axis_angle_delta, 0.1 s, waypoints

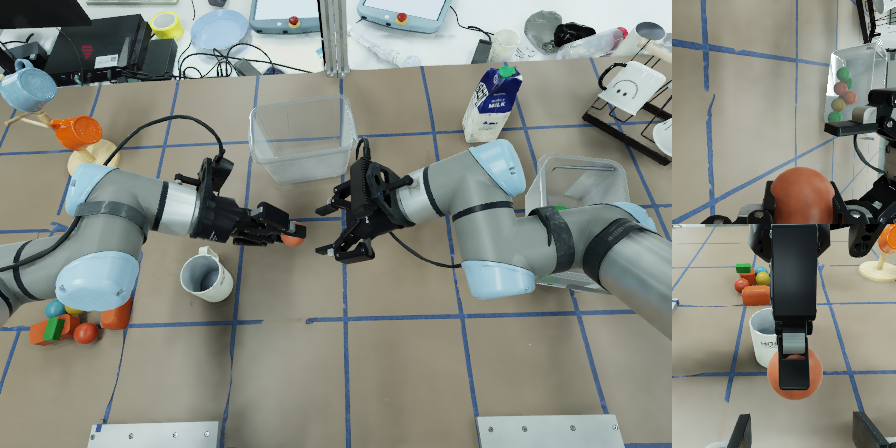R 428 33 213, 0 82 -58, 100 1 0, 71. L 423 79 210, 0 -81 -58, 0 -58 81, 35. Camera 176 -21 795, 41 4 -91, -2 -100 -5

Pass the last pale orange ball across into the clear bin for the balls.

right position: -0.1 2.0 -0.1; rotation: 0.69 0.69 0.21 0.2; gripper: 7.1
left position: -0.1 -2.9 0.0; rotation: -0.69 0.43 0.59 0.9; gripper: 0.0
